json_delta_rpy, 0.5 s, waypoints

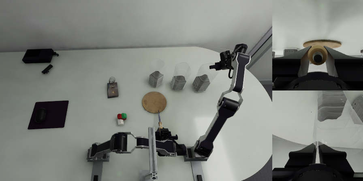R 505 -464 219, 53 10 -84, -17 99 1, 2. L 141 -95 62, 79 1 -61, -1 100 0, 24. Camera -127 41 989, 51 2 -86, 0 -100 -2

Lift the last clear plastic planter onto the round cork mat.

{"right": {"position": {"x": 1.5, "y": 1.6, "z": 18.2}, "rotation": {"roll": -0.3, "pitch": -2.6, "yaw": 0.5}, "grip": 0.00}, "left": {"position": {"x": -0.3, "y": 0.0, "z": -0.2}, "rotation": {"roll": 0.1, "pitch": 0.7, "yaw": -0.1}, "grip": 0.00}}
